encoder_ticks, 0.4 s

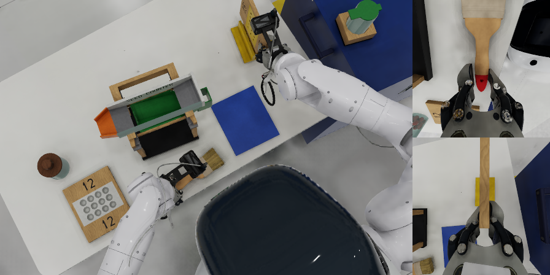R joints -60 -38 57 -99 -32 41 38, 511 -362 139, 68 -15 -72, -24 -97 -2, 12. L joints 45 -62 -26 -92 57 -32 -66, 336 58 20, 4 -24 -97, -100 -5 -3, 27. Camera 195 47 1314, 16 -11 -98, -56 -83 0
1367,1612,2697,919,1682,2518,2476,12,2561,1338,1756,1005,2702,1686,1295,27

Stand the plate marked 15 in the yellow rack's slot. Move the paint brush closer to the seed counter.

1366,1597,2714,925,1656,2512,2495,0,2562,1335,1758,1009,2703,1684,1298,0
